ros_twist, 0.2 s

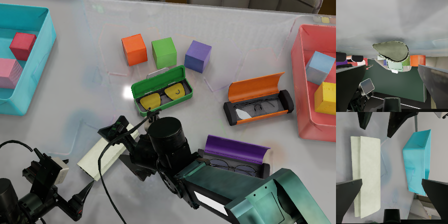R 407 154 94, 32 84 -44, 23 38 90, 97. L 347 235 49, 76 -49 -43, 54 84 0, 83. Camera 137 2 762, 48 4 -87, 8 -100 0

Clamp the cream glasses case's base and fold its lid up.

right_twist: {linear: {x: 0.002, y: -0.001, z: -0.004}, angular: {x: 0.00, y: 0.00, z: 0.00}}
right_gripper: {position: 0.097}
left_twist: {linear: {x: 0.001, y: 0.002, z: -0.005}, angular: {x: 0.01, y: 0.02, z: 0.02}}
left_gripper: {position: 0.084}
